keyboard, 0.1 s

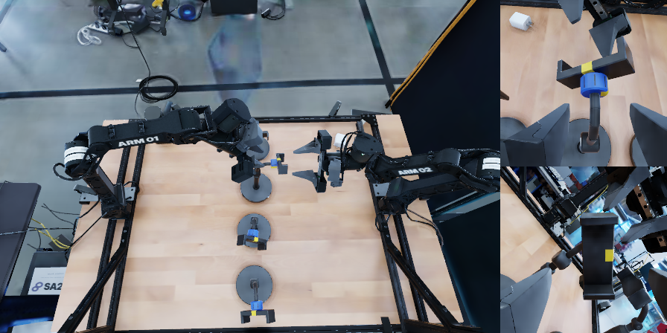R 136 719 346, -100 1 -4, -3 -80 60, 68. L 26 681 344, 71 70 -4, 3 -9 -100, 43. Camera 923, 0 91 42, 100 0 0

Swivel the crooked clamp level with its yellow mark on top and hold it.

R> a3 s1 x7 L> d2 f2
